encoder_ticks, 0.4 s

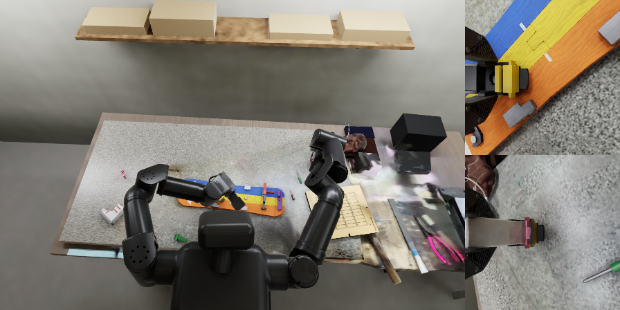R joints 80 -153 -33 -30 26 -40 13, 670 -451 100, 46 -17 -87, 35 94 0, 33. L joints -84 23 -113 -109 -26 50 -79, 436 74 36, 24 24 -94, -72 70 -1, 44. Camera -151 -37 1344, 53 2 -85, 5 -100 0
2958,313,1677,1711,2343,1594,2196,33,1097,2313,767,813,1758,2620,1147,44

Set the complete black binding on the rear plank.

2958,313,1677,1711,2343,1594,2196,0,1081,2343,752,794,1747,2524,1180,0
